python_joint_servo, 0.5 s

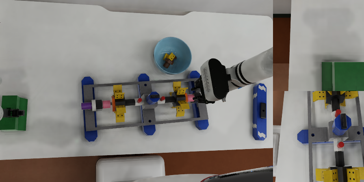R joints 66 71 29 90 94 -60 -214, 310 -125 190, -2 18 -98, 100 9 0, 24. L joints -25 -63 -22 -61 -104 31 186, 278 473 51, 14 0 -99, 0 -100 -1, 57. Camera 153 197 892, 23 -17 -96, -5 -98 17
right.servo_j([1.160, 1.240, 0.499, 1.578, 1.643, -1.051, -3.742])
right.gripper.move(0.024)
left.servo_j([-0.435, -1.104, -0.385, -1.064, -1.812, 0.541, 3.255])
left.gripper.move(0.057)

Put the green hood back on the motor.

right.servo_j([1.006, 1.065, 0.576, 1.612, 1.707, -1.088, -3.937])
left.servo_j([-0.442, -1.110, -0.388, -1.049, -1.819, 0.559, 3.263])
left.gripper.move(0.015)
